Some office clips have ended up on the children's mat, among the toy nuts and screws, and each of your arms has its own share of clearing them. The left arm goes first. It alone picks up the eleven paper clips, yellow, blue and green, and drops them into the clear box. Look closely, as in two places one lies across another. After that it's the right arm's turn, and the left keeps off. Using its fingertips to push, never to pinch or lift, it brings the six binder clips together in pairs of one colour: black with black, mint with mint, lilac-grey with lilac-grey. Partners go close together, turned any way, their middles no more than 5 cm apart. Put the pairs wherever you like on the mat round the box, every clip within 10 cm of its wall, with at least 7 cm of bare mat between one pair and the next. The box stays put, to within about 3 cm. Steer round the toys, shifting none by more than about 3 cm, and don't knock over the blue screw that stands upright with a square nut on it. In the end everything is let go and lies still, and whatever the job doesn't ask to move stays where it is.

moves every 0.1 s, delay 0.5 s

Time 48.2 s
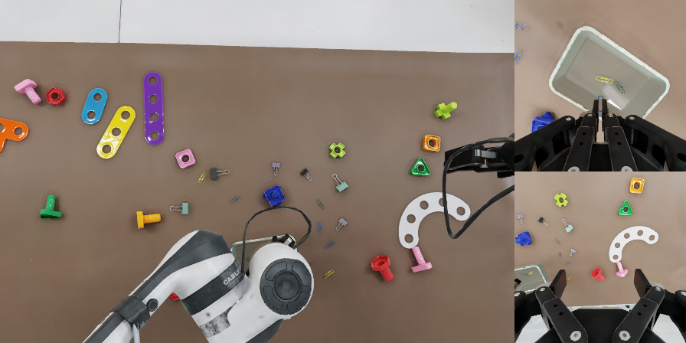C581 R590637272499600498600501492088e601581154 L508703229498600502426500433006e422588164

L504492507
L504492506
L504493506
L504494504
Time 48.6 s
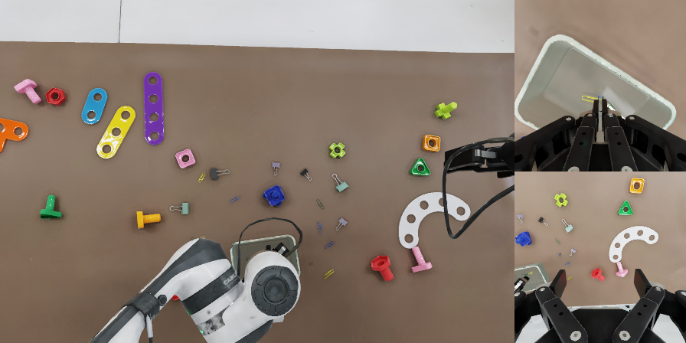C581 R590637272499600498600501492088e601581154 L507712226499600500426499432006e423589165

L503496500
L501498498
L500499497
L499500497
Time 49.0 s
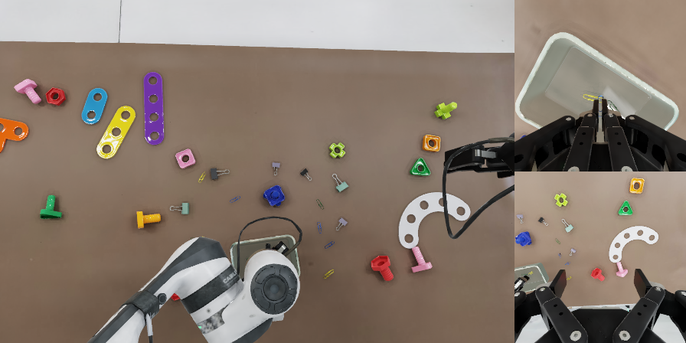C581 R590637272499600498600501492088e601581154 L508712228500600500427500432006e423589165

L499500498
hold
hold
hold
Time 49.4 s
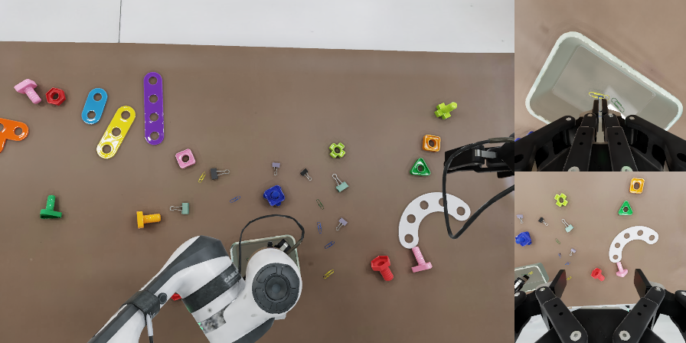C581 R590637272499600498600501492088e601581154 L508711228500600501427501432006e423589165

hold
hold
hold
hold
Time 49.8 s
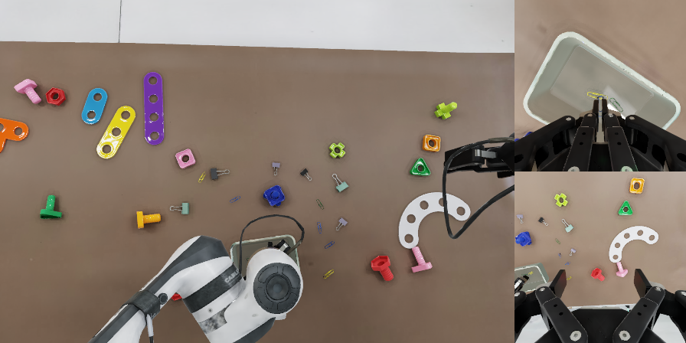C581 R590637272499600498600501492088e601581154 L508711228499600500427500432006e423589165

L500500500500500500516
L500500500500500500516
L500500500500500500516
L500500500500500500505
hold
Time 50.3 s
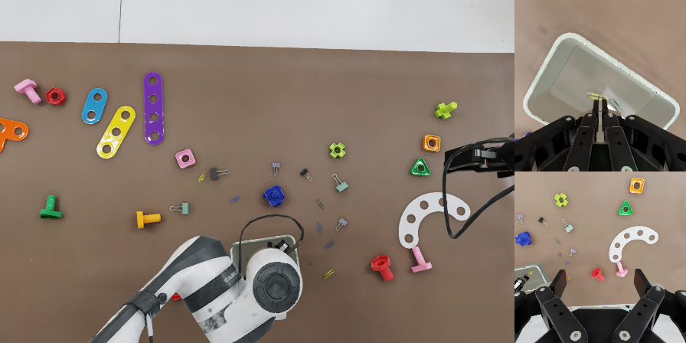C581 R590637272499600498600501492088e601581154 L508711228500600500427500432006e423589165

hold
hold
hold
hold
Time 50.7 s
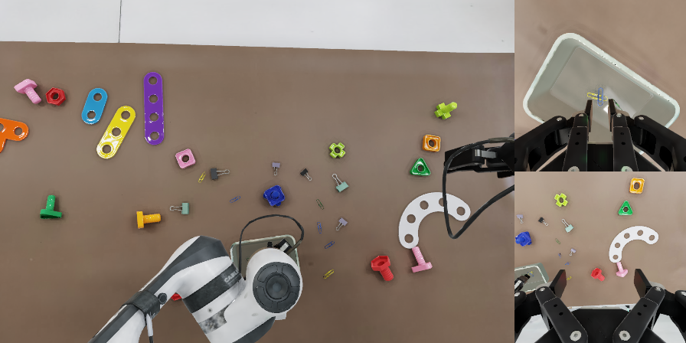C581 R590637272499600498600501492088e601581154 L508711228500600500427500432022e423589165

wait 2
L499487501500497500500
L499475502500494500500
L493457514500478500500
L485443526501464500500
L476453542501451500500
L470469552501445500500
L468496556500441500500
L469516556500440500500
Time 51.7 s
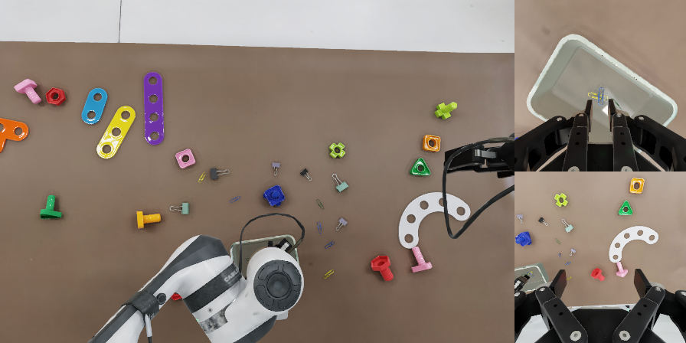C581 R590637272499600498600501492088e601581154 L509707228500600499431499428022e422589164

L472535557499440500500
L476547560499440500500
L482557556500454500500
L486562550500467500500
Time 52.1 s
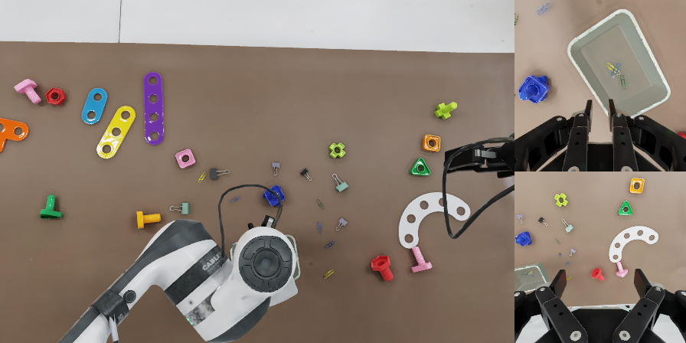C581 R590637272499600498600501492088e601581154 L501694242500600500476500403022e420588164

L494556534501481500500
L500547521501490500500
L503529512502495500500
L503515509502497500500
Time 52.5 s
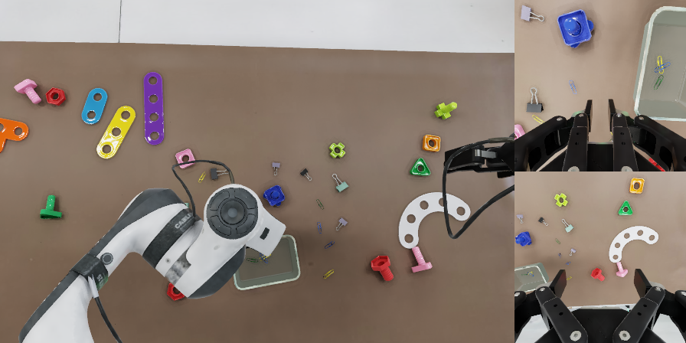C581 R590637272499600498600501492088e601581154 L490705258500600499537499407022e421592173

L502505508503498501500
L501502508503498501500
L501502507503498501500
L500503506503499501500
